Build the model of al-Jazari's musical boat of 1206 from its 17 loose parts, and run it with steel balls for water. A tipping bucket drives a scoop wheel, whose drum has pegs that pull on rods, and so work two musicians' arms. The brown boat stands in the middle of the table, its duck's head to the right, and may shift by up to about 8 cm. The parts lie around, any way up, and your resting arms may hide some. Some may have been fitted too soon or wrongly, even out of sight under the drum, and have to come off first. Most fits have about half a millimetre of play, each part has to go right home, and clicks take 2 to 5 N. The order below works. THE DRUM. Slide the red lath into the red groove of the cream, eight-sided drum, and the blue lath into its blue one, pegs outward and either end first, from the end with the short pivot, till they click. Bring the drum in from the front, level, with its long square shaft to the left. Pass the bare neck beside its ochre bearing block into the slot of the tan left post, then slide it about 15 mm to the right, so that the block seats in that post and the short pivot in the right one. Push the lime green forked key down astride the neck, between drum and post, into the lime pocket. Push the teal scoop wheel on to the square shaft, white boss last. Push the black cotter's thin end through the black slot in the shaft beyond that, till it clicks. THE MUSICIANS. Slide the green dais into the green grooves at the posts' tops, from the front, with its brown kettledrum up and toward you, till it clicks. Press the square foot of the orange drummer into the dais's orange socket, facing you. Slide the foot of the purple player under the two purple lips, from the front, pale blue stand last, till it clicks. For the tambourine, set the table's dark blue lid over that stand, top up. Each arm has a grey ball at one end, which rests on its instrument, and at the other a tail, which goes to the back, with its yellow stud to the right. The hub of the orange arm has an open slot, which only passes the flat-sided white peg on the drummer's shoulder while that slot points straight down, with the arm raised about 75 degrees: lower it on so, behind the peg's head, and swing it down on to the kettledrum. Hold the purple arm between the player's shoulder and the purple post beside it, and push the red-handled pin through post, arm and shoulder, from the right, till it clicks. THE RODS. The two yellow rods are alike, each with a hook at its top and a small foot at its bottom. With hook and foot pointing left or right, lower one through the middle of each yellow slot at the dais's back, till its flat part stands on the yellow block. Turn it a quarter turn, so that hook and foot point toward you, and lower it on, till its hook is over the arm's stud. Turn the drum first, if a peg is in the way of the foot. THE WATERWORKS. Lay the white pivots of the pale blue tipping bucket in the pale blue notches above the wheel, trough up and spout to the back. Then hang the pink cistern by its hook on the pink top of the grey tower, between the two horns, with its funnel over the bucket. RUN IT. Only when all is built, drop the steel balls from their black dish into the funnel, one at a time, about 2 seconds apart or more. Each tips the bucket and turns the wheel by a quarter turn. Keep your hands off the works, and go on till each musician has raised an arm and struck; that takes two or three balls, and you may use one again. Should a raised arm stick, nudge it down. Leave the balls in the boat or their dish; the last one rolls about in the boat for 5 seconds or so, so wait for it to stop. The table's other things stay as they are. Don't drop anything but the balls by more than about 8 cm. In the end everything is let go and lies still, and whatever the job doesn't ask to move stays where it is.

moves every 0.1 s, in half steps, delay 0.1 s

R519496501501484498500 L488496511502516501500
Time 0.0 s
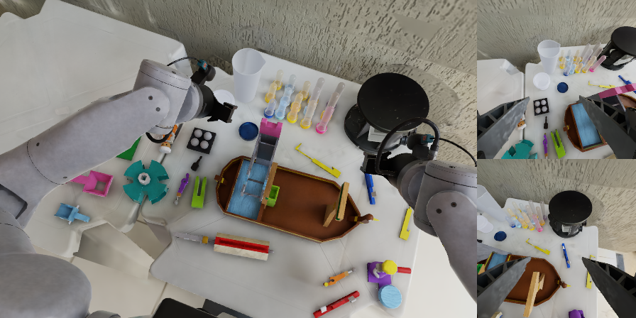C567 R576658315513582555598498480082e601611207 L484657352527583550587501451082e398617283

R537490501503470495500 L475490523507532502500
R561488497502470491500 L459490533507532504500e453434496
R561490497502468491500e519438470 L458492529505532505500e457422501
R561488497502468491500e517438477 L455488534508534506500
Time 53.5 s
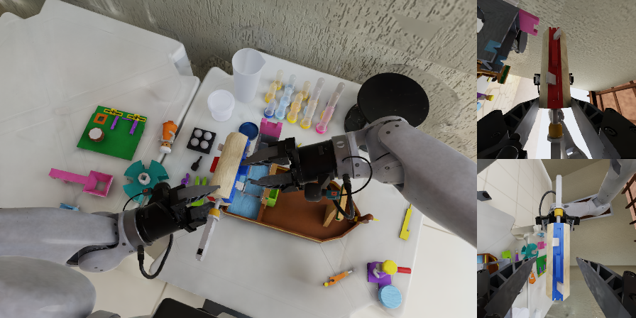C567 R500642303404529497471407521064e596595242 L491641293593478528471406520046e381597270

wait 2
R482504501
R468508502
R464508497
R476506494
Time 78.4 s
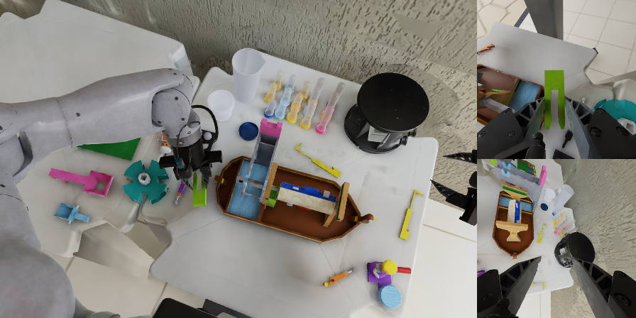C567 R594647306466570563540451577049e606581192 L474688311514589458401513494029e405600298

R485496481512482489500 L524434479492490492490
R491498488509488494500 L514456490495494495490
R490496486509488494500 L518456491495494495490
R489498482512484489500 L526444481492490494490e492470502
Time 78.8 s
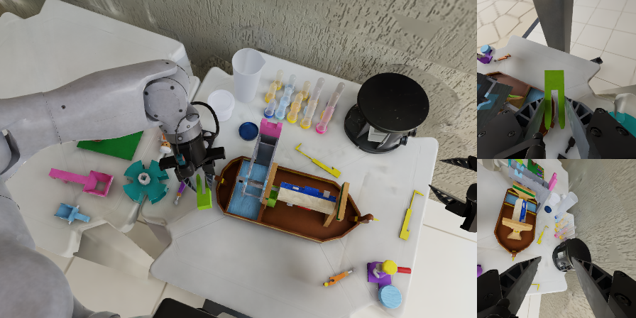C567 R592646303463567564529443577049e605582188 L477678307520586453402516486029e402597298

R484496479514482490500 L534434479492488492490e492466502
R490498486507488494500 L518460489495494497490
R490500486507490494500 L522464488495494495490
R485496481512484491500 L534452479490488494490
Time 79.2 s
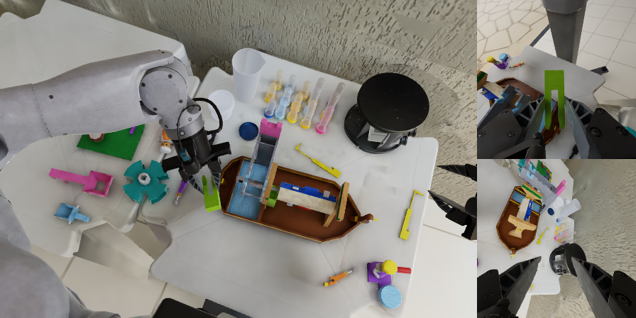C567 R590645300461565565517435575049e604583185 L483668303527582450404519478029e401593298

R484496477513482488500 L542442479490488492490
R492498486509490494500 L528462489495494495490
R490496486509490494500 L534468489492492494490
R487496483512484489500 L549458481488486493490e511484510
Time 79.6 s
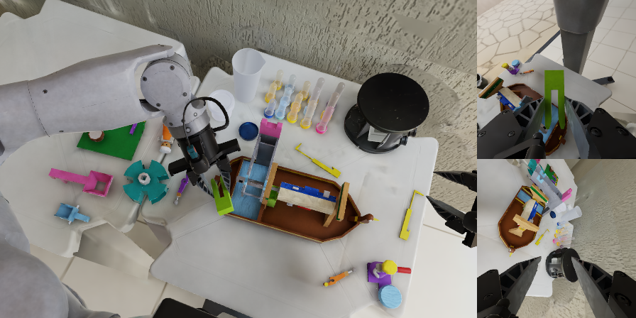C567 R587644297458562566505429570049e602585181 L489660299534577446407520470029e401591298

R484494479514482490500 L558452479487486491490e511482512
R491496488509490494500 L534472487495494495490
R490498486509490494500 L538480488493492496490
R487496483514486490500 L558478485486486493490
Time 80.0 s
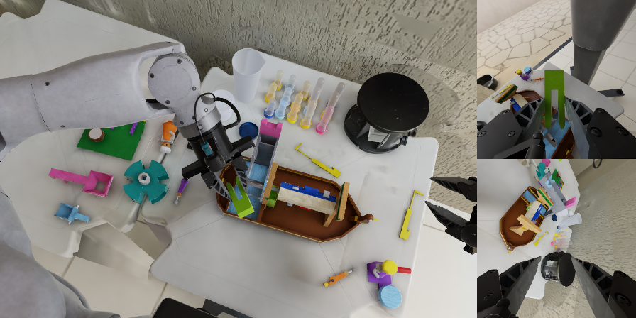C567 R585643294455560567493423564049e601586177 L498653295542571444411521460029e403590300

R486496479515484488500 L569474480485486491490
R490500484509490494500 L542484487492492494490
R488498487509490494500 L545492488490492494490
R485498481512486489500 L562494486486488493490
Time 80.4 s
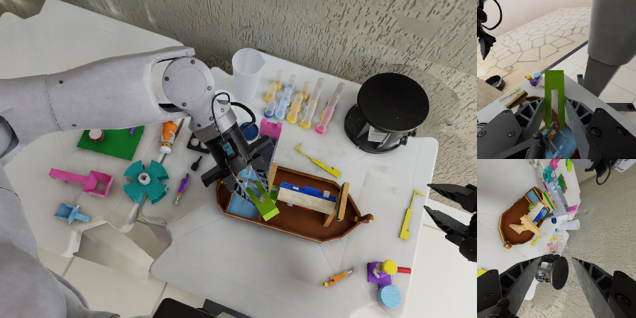C567 R583642291453557568484419556049e599587174 L508650293549565443415521451029e406591301

R484496477514484490500 L574496483483486492490
R490498486509490496500 L546496488490492494490
R493498487509492494500 L545500488490492494490
R485496483513486488500 L563498488486488493490
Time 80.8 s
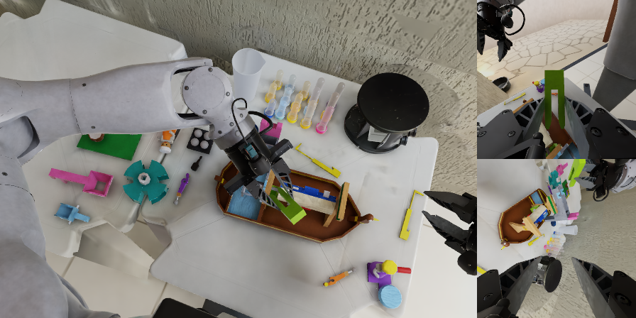C567 R581642288451554568474416547049e597588171 L519649290557557441421519442029e411594304

R484496479515484488500e489496480 L572502481483488492490
R490498486511492493500e493492487 L546500488490492494490
R488502485509492494500 L544490485488494495490
R485500481514486490500 L559476481484490494490
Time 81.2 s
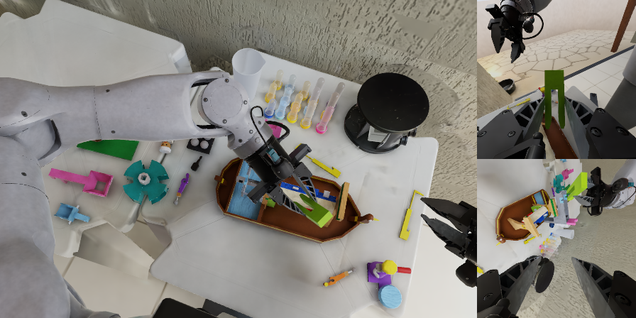C567 R578640285449551569463414536049e595588167 L531650287564550441427517434029e417598306

R484498479516484490500 L568472474483490492490
R493498487509492494500 L539482484490494494490
R488496485514490490500 L513492495
R479496476523482484500 L504496501
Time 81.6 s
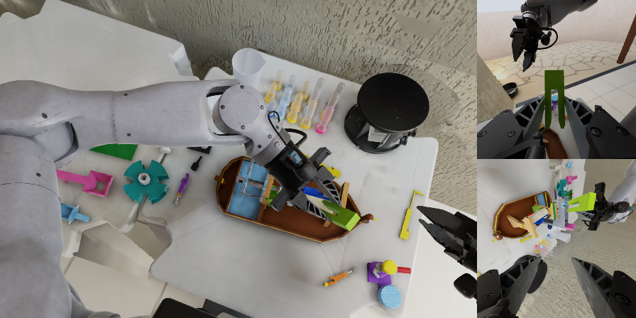C567 R576640282446548570453415522049e592590164 L541646284570541441432513428029e422601307

R476494473525480483500e482492478 L502496501
R477492475527482483500e484484479 L502496499
R475500474524482481500 L502496499
R476500473525482483500 L502496499
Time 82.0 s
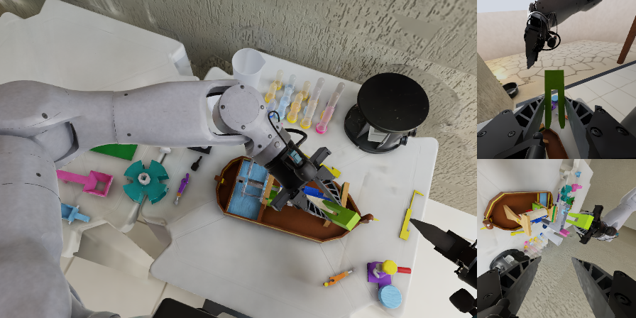C567 R572638278443542570441419501049e589590160 L541646284570541442432513428029e422601307

R477496477528482482500
R478498479528484482500
R477498481527484483500
R477498483526484481500e492490492
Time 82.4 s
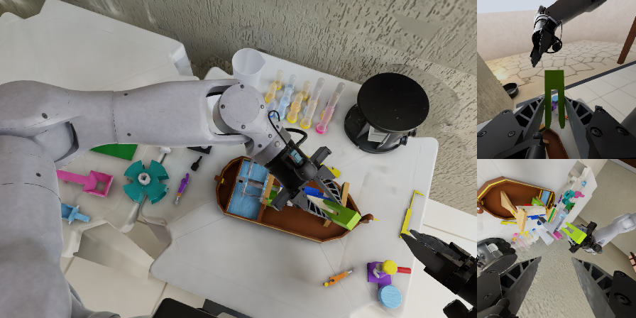C567 R567636274439535571432431476049e586590156 L541645284570541442432513428029e422601307

R478498485528486480500e494488493
R478500485528486482500
R478500487528486482500
R479500489528486482500
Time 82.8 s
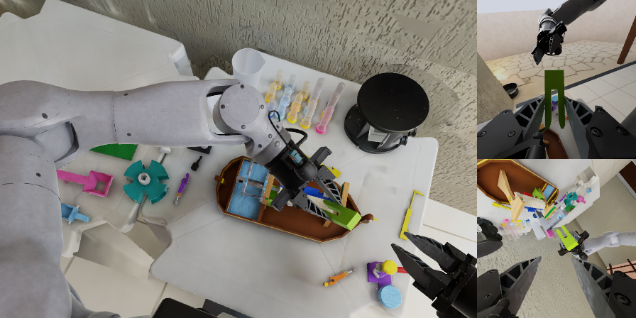C567 R562635271435528571427452452049e584589155 L541645284570541442432513428029e422601307

R478500493530486482500
R479500497530488482500
R477500500530488482500
R478500502530488482500e511496510
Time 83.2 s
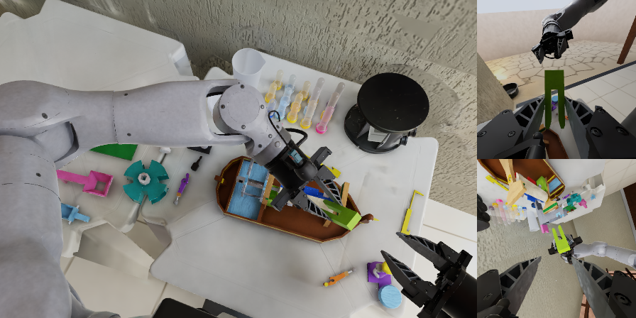C567 R558635270432521570427475437049e584590154 L541645284570541442432513428029e422601307

R479502506529490484500e516494514
R481506505523492486500
R486506504517494487500
R491504504514494490500
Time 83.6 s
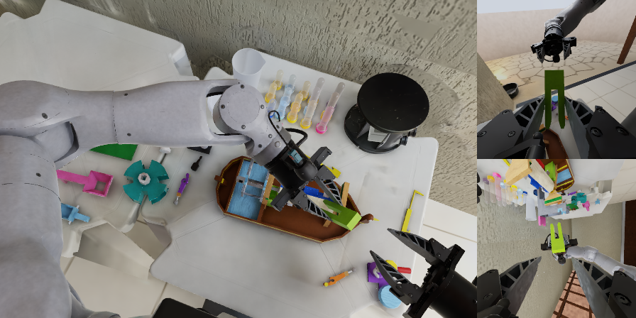C567 R554635271430515570429498429049e585591156 L541645284570541442432513428029e422601307

R491504506513496493500
R492504508513496493500
R491504506514496492500
R493504506511496493500
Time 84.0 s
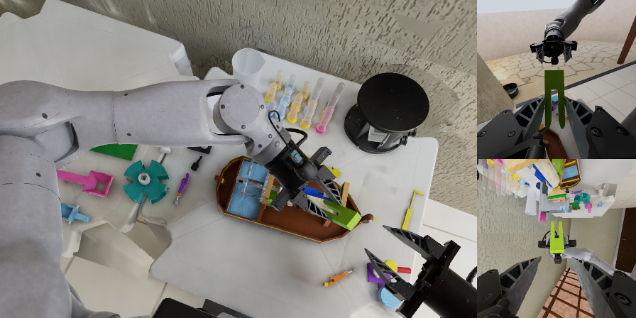C567 R552635272429512569431508428049e587591158 L541645284570541442432513428029e422601307

R497504503
hold
hold
hold
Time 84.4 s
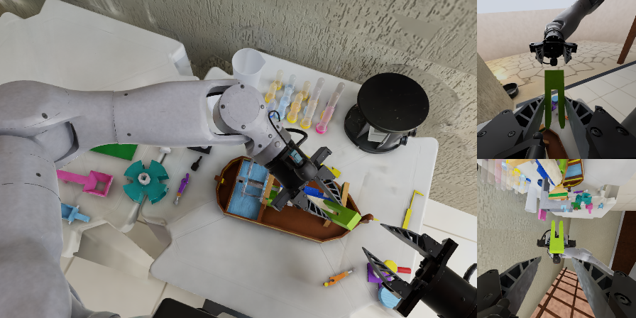C567 R552635272428511568433513427049e588592159 L541645284570541442432513428029e422601307

hold
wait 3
R487502512500502500500
R474504521498504501500
R468500521
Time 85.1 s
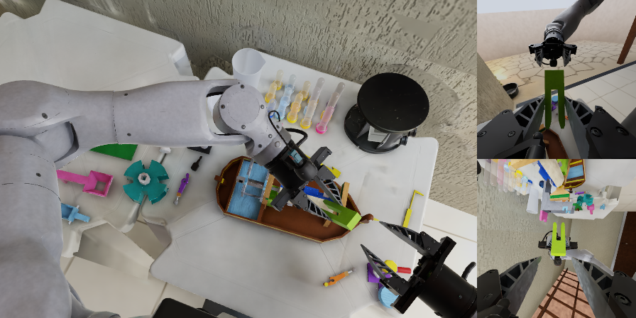C567 R552636273429511569432514428049e588592159 L541645284570541442432513428029e422601307

R480500511499500502500
R484500508
R484502510
R482500511
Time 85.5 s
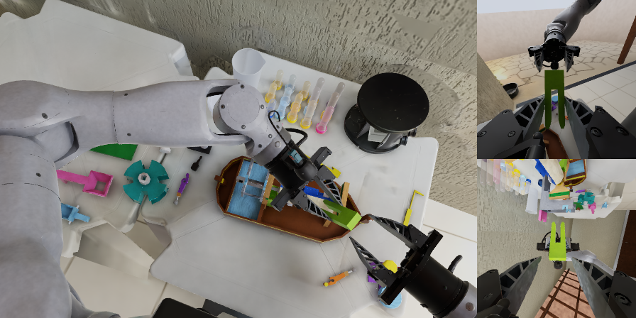C567 R547636277430511570431512429049e590592162 L541645284570541442432513428029e422601307

R489498505
R491498504
R491500506
R487500505
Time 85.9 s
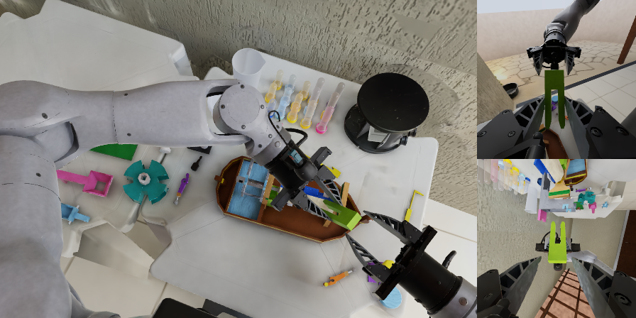C567 R546636278430511570431512429049e592591164 L541645284570541442432513428029e422601307

R487500505
R489500507
R493498504
R494498502500498500460
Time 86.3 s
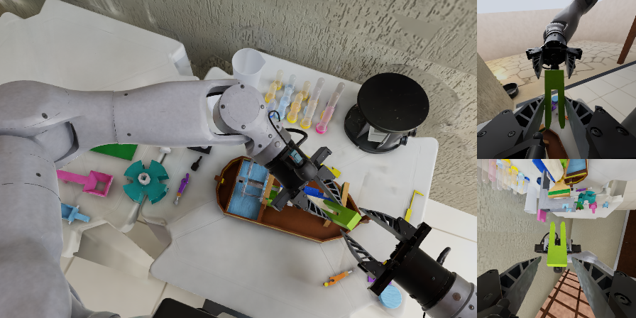C567 R544637280430511570431512429049e593591166 L541645284570541442432513428029e422601307

R496498499500498500460
R498498499500500500466
R498498501500500500472
R498498501500500500472e503494503
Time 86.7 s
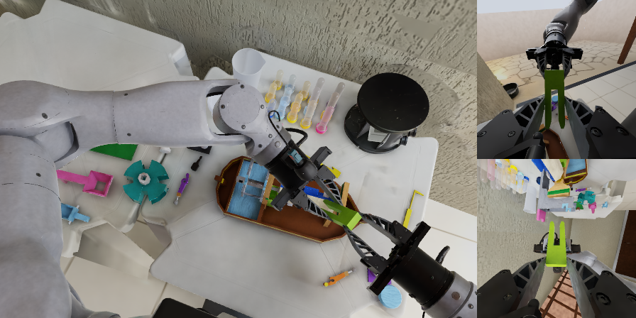C567 R544636280429512570431512428030e594591166 L541645284570541442432513428029e422601307

R498498501500500500472
hold
hold
hold
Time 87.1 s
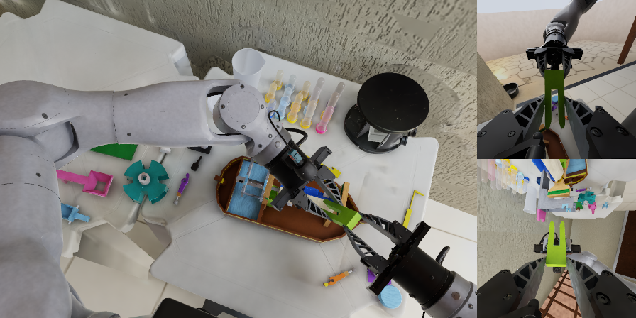C567 R544636280429512570431512428030e594590166 L541645284570541442432513428029e422601307

hold
L500500500500500500518
L500502500500500500518
L487494512500500500515
L473486524
L466480536
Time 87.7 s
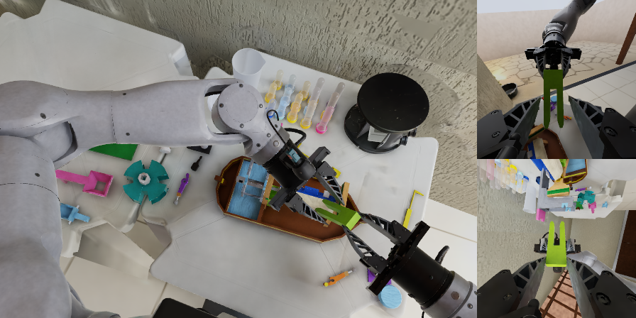C567 R543636280429512570431512428029e594590167 L540645284570541441432513428046e421601307

L466478536
R487516520494494491490 L460476544503490505500
R471530541485488483490 L453476551505484511500
R468528537487486483490 L459478542505486511500
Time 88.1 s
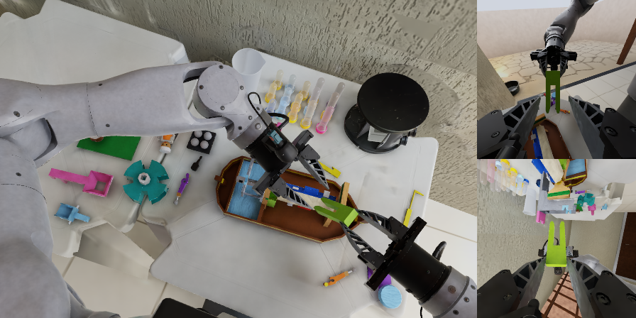C567 R542638283429517568433512427029e597589171 L532640292571543444434511426046e414597305

R468522537490486484490 L460484544505484511536
R467526542488488485490 L453488549505480513537
R462526545487486483490 L447488559506478515522
R475518525491490488490 L468492537504488509505
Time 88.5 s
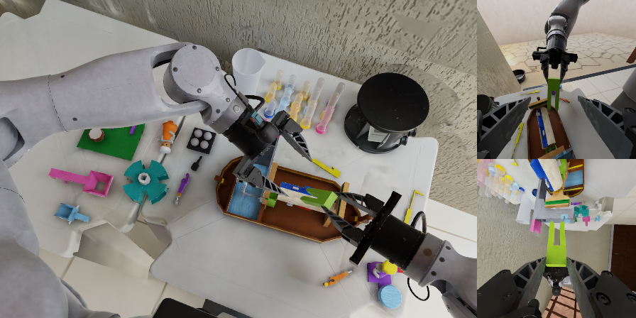C567 R537643290426528562439512422029e604584186 L524638299572550452441508419078e407593302

R477516524493490487490 L468496537504488507500
R475522538488490487490 L457502548503482512500
R466524544487486483490 L448502561505478513500
R476518527493488487490 L465500542504486509500
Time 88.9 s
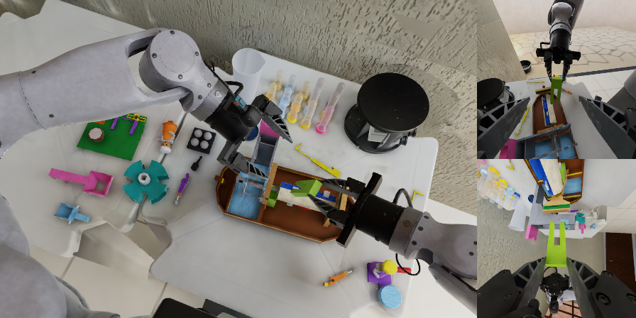C567 R532647297426539554445510417029e607579202 L516637308573557461450505414082e401590298

R477518524491488490490 L467502542504486509500
R478528533488490487490 L458506552505480511500
R471528539487486483490e485488585 L448508563505478511500
R479520524491490488490 L464506544504484507500
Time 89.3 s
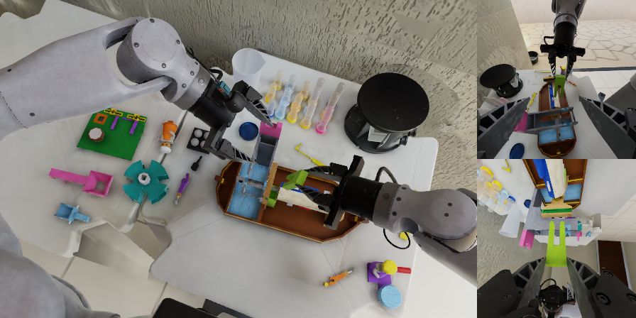C567 R526652305426552544454508412029e606574219 L507638318572564473461504408082e396587295

R483522521493490489490 L466508544504484507500
R485532521488490487490 L458512552504482509500
R480534526488488485490 L450514563504478509500
R486524518491490488490 L464510544504484507500
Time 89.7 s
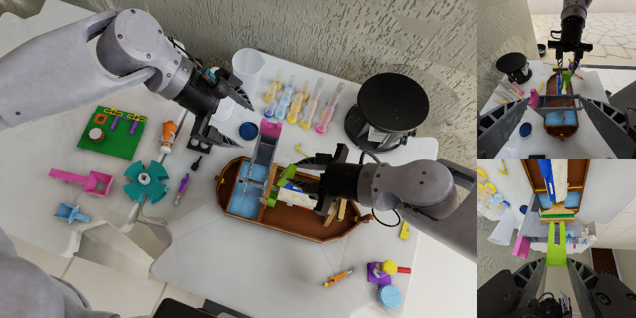C567 R523657309428561534460505408029e602573231 L500640327571568483472505404082e393586292

R492526510491490490490 L464512544504484507500
R496534507491490488490 L458514554504482507500
R494538510488490487490 L448518563504478509500
R495526505491492490490 L464512543504484507500
